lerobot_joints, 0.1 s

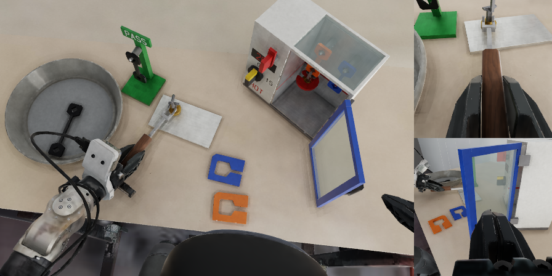R joints 27 -92 13 1 95 -47 65, 218 -216 159, 51 86 -10, 86 -51 -1, 0. L joints 22 56 3 -25 -45 13 -10, 256 208 32, 83 -36 -44, -40 -92 0, 18. Camera 72 32 681, 34 7 -94, 19 -98 0
{"right_j1.pos": 26.7, "right_j2.pos": -91.7, "right_j3.pos": 13.5, "right_j4.pos": 0.5, "right_j5.pos": 94.7, "right_j6.pos": -47.0, "right_j7.pos": 65.3, "right_grip.pos": 0, "left_j1.pos": 21.7, "left_j2.pos": 56.2, "left_j3.pos": 3.1, "left_j4.pos": -25.0, "left_j5.pos": -45.5, "left_j6.pos": 13.1, "left_j7.pos": -10.0, "left_grip.pos": 22}

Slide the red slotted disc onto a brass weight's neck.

{"right_j1.pos": 26.7, "right_j2.pos": -91.7, "right_j3.pos": 13.5, "right_j4.pos": 0.5, "right_j5.pos": 94.7, "right_j6.pos": -47.0, "right_j7.pos": 65.3, "right_grip.pos": 0, "left_j1.pos": 27.7, "left_j2.pos": 56.1, "left_j3.pos": 6.4, "left_j4.pos": -28.9, "left_j5.pos": -46.1, "left_j6.pos": 12.1, "left_j7.pos": -8.3, "left_grip.pos": 0}
